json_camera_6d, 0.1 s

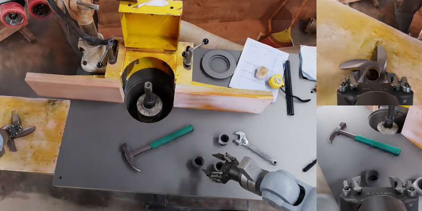R 184 210 974, -49 -5 87, 64 -70 32, 66. L -601 104 1097, -24 -4 97, 88 -42 20, 64. Camera 1064, 0 -41 -91
{"right": {"position": [0.184, 0.210, 0.974], "rotation": [-0.593, -0.708, -0.382, 0.636, -0.704, 0.317], "gripper": 0.066}, "left": {"position": [-0.601, 0.104, 1.097], "rotation": [-0.401, -0.906, -0.137, 0.885, -0.422, 0.198], "gripper": 0.064}}

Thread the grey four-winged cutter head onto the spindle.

{"right": {"position": [0.184, 0.210, 0.974], "rotation": [-0.593, -0.709, -0.382, 0.636, -0.703, 0.317], "gripper": 0.066}, "left": {"position": [-0.596, 0.099, 1.087], "rotation": [-0.401, -0.906, -0.137, 0.885, -0.422, 0.199], "gripper": 0.024}}
